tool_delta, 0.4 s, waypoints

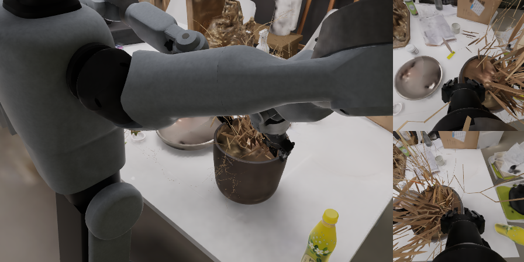R 234 617 721, 27 90 36, 62 12 -77, 24. L 102 619 884, 40 90 18, 62 -12 -77, 25. Camera 806, 0 59 81, 100 0 0

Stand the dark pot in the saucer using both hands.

R506502502503499495498 L496502496502501495497
